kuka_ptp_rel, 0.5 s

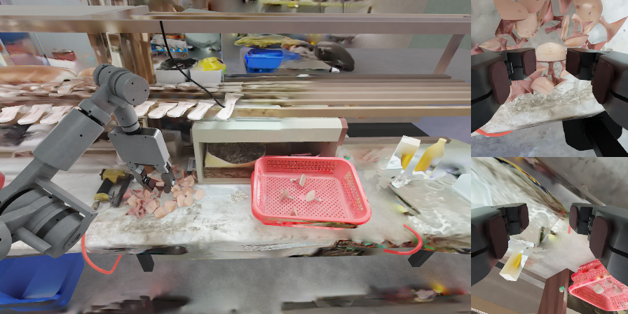R joints 155 -28 81 94 67 -127 -25, 420 -773 219, 37 -2 -93, -50 84 -21, 74. L joints -150 -93 124 -69 -29 112 -28, 677 291 85, 15 -4 -99, -19 -98 1, 45. Torso joints 169. Base. Camera 56 3 701, 80 0 -60, 0 -100 1

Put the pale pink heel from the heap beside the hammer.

R: GRIP(73.4)
L: PTP_REL {A1 3.85, A2 0.41, A3 -3.26, A4 -25.86, A5 6.07, A6 18.80, A7 -21.75}
L: GRIP(45.0)
